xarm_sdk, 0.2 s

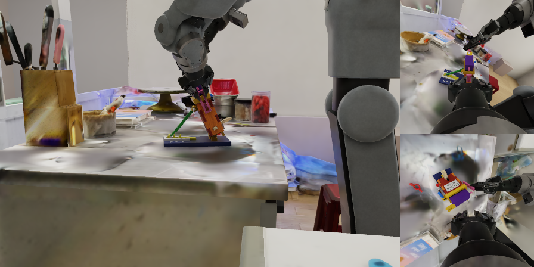R 499 -2 226, 45 42 -79, 7 86 50, 29. L 434 58 153, 0 -84 -54, -86 -27 43, 19. Camera 256 1110 236, 17 -97 -18, -99 -17 0
right.set_servo_cartesian([499.4, -2.0, 225.7, 147.7, 21.1, 162.3])
right.set_gripper_position(241)
left.set_servo_cartesian([433.8, 58.1, 152.6, 141.7, -46.7, -42.8])
left.set_gripper_position(161)

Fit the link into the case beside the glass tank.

right.set_servo_cartesian([499.5, -2.1, 225.9, 147.8, 21.1, 162.3])
right.set_gripper_position(247)
left.set_servo_cartesian([434.5, 55.1, 153.6, 141.6, -47.0, -42.8])
left.set_gripper_position(0)
